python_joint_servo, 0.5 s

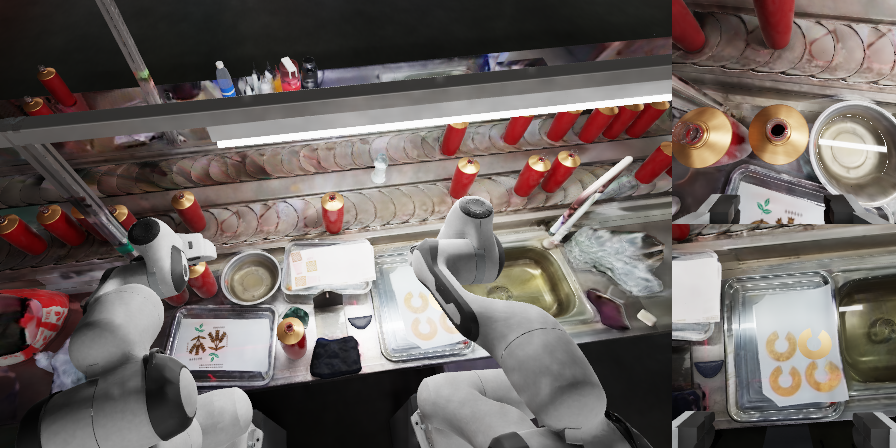R joints -1 -39 -1 -159 1 120 46, 329 -315 306, 1 2 -100, -5 -100 -2, 78. L joints 13 -17 -1 -154 0 149 48, 430 397 254, 21 5 -98, 16 -99 -1, 46. Camera -108 -3 1247, 54 -4 -84, -9 -100 -1
right.servo_j([-0.020, -0.688, -0.014, -2.773, 0.013, 2.097, 0.797])
right.gripper.move(0.078)
left.servo_j([0.221, -0.301, -0.010, -2.684, 0.002, 2.597, 0.831])
left.gripper.move(0.046)

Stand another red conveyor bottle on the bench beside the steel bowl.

left.servo_j([0.219, -0.349, -0.013, -2.716, 0.001, 2.582, 0.825])
left.gripper.move(0.047)
